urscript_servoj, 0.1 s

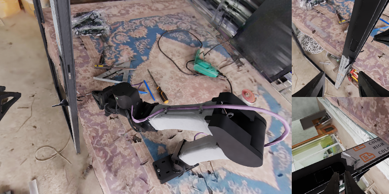R joints 36 85 31 31 2 108, 337 -11 157, 76 51 -39, -47 3 -88, 6. L joints 12 68 67 -49 42 38, 310 198 297, 60 -56 -57, -68 -74 2, 38. Camera 22 23 675, 40 -36 -84, -38 -90 20
servoj([0.6370, 1.4872, 0.5462, 0.5373, 0.0403, 1.8815]) # right
rq_move(238) # right
servoj([0.2017, 1.1832, 1.1629, -0.8587, 0.7342, 0.6608]) # left
rq_move(146) # left

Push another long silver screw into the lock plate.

servoj([0.6025, 1.5499, 0.5734, 0.5940, 0.0081, 1.8627]) # right
rq_move(255) # right
rq_move(147) # left
